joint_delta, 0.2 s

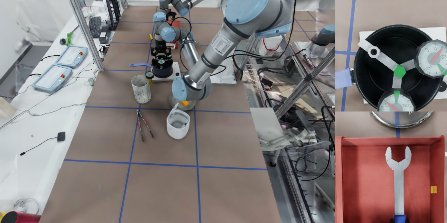R joints 49 -82 108 -84 122 -127, 461 -414 118, 0 0 -100, 5 100 0, 16. L joints -36 -138 -98 -75 -115 22, 460 68 188, 0 0 -100, -100 -9 0, 75. Camera 369 1119 1017, 3 -57 -82, -100 -4 0

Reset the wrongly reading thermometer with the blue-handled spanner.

R500500500500500500484 L508507519473505502501
